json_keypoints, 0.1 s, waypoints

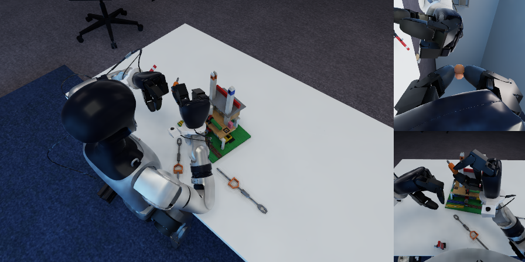R 238 34 286, 28 96 8, -9 -5 99, 12, tips -12 75 127, -12 95 124, -49 43 59. L 191 86 204, -25 -67 -70, 7 -73 68, 22, tips 7 66 126, 8 96 132, 46 40 57. Camera -106 -358 794, 43 39 -81, 67 -74 0
{"right": {"points": [204.7, -80.6, 276.5, 239.5, 35.2, 269.8, 236.7, 33.5, 301.4], "thumb": [-11.6, 75.0, 126.7], "index": [-11.7, 94.8, 124.4], "middle": [-49.1, 43.0, 59.4]}, "left": {"points": [221.2, 166.0, 288.1, 192.1, 70.3, 218.6, 189.3, 101.1, 190.1], "thumb": [6.7, 66.4, 125.8], "index": [7.9, 96.2, 132.1], "middle": [45.7, 40.0, 57.4]}}

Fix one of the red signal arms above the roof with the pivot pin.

{"right": {"points": [205.0, -80.6, 275.9, 239.1, 34.9, 275.4, 237.3, 33.7, 295.3], "index": [-11.7, 94.9, 124.5]}, "left": {"points": [213.2, 139.4, 272.9, 170.6, 65.9, 184.8, 166.3, 109.4, 163.9], "thumb": [6.5, 67.4, 125.6], "index": [7.6, 95.2, 131.8]}}
